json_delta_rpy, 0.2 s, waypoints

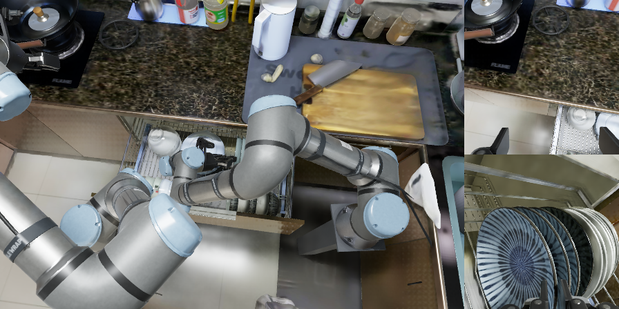R 320 -8 -142, 27 -80 -53, -55 -58 60, 16. L 372 489 415, 47 2 -88, 2 -100 -1, 88. Camera -141 21 1050, 37 -2 -93, -4 -100 1

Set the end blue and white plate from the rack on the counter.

{"right": {"position": {"x": 2.5, "y": -8.6, "z": -4.4}, "grip": 0.17}}
